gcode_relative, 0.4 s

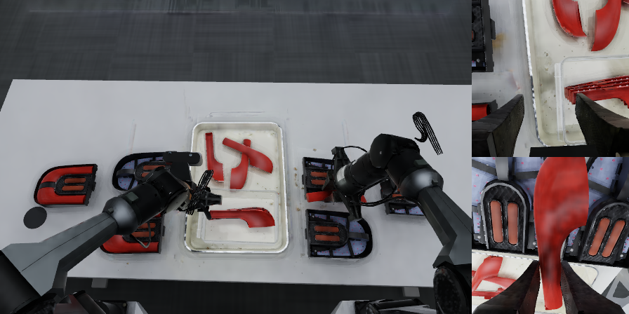R 259 -207 120, 0 27 -96, -99 -12 -3, 21. L 251 113 107, 23 -6 -97, -10 -99 4, 54. Camera 1 -2 856, 43 1 -90, 0 -100 -2

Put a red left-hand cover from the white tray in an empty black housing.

T1 G91 G1 X-18.7 Y-11.5 Z-22.4 A-1.5 B5.2 C-9.6 S0.0
T2 G91 G1 X-4.6 Y-26.2 Z-1.1 A2.5 B-2.4 C-16.1 S55.2
